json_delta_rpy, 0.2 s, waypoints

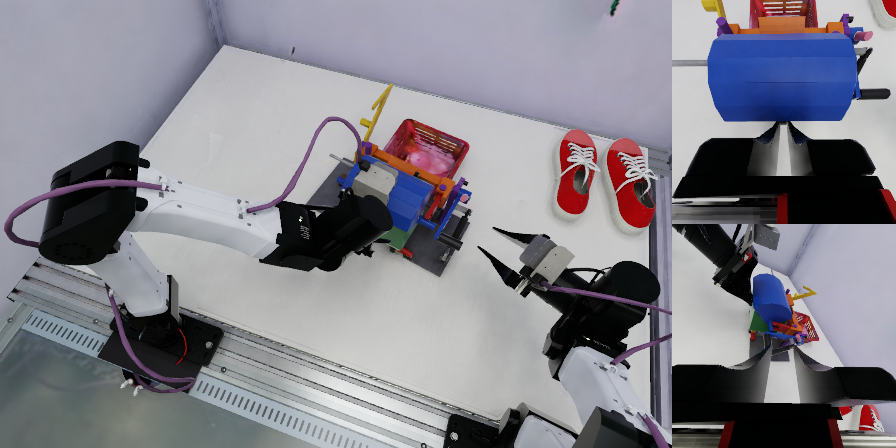R 267 -185 178, 42 91 -1, 79 -36 50, 35. L 278 16 108, 86 -18 -48, -21 -98 -1, 10. Camera -153 -67 800, 50 17 -85, 33 -94 1

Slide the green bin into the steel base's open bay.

{"right": {"position": {"x": -0.1, "y": 0.1, "z": -0.1}, "grip": 0.41}, "left": {"position": {"x": 8.6, "y": -4.9, "z": 1.0}, "rotation": {"roll": -0.5, "pitch": 0.0, "yaw": -0.5}, "grip": 0.00}}
